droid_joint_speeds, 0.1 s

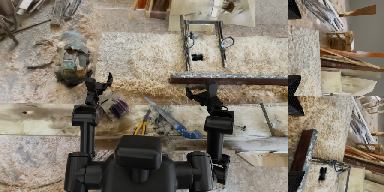R joints 1 -22 -19 -138 -8 76 34, 484 -324 120, 79 24 -56, 29 -96 1, 105. L joints -1 8 2 -119 7 41 -6, 582 230 95, 95 -13 -28, -14 -99 1, 105. Camera 11 -5 1263, 33 -2 -94, 0 -100 2

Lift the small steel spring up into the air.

[0.10, -0.06, -0.08, -0.01, -0.03, -0.07, 0.12, 0.00, 0.13, -0.01, 0.02, -0.19, 0.07, 0.06, -0.04, 0.00]
